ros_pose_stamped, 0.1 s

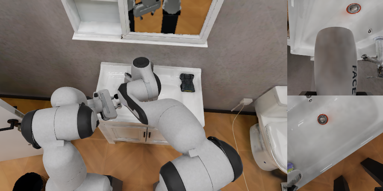R 467 2 310, -1 1 -100, -56 -83 0, 78. L 486 149 155, 42 -85 -31, 90 44 0, 34. Camera 4 -35 1185, 46 2 -89, 7 -100 1
right_pose: {position: {x: 0.4675, y: 0.0024, z: 0.3103}, orientation: {x: -0.956, y: 0.295, z: 0.005, w: 0.004}}
right_gripper: {position: 0.0780}
left_pose: {position: {x: 0.4862, y: 0.1485, z: 0.1551}, orientation: {x: 0.426, y: 0.687, z: -0.309, w: 0.500}}
left_gripper: {position: 0.0342}

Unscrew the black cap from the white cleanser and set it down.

right_pose: {position: {x: 0.5015, y: 0.0509, z: 0.3037}, orientation: {x: -0.936, y: 0.353, z: 0.004, w: -0.001}}
left_pose: {position: {x: 0.5056, y: 0.1040, z: 0.1519}, orientation: {x: 0.451, y: 0.671, z: -0.328, w: 0.488}}
left_gripper: {position: 0.0000}
